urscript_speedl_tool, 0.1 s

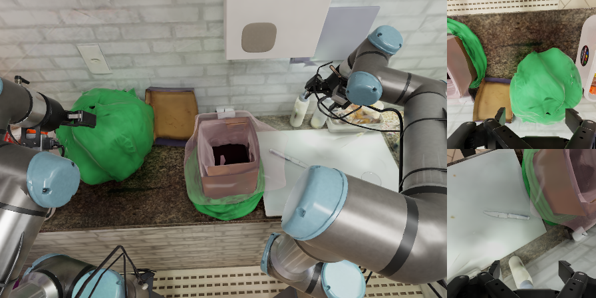R 321 669 647, -22 94 25, -89 -30 36, 87. L -388 537 447, -2 87 50, -100 -1 -2, 88. Camera 981, 0 83 56, 100 0 0

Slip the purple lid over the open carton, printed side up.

speedl(in_tool([0.134, 0.055, 0.057, -0.28, 0.66, 0.42]), a=5) # right
rq_move(1) # right
speedl(in_tool([0.000, 0.000, 0.000, 0.00, 0.00, 0.00]), a=5) # left
rq_move(0) # left
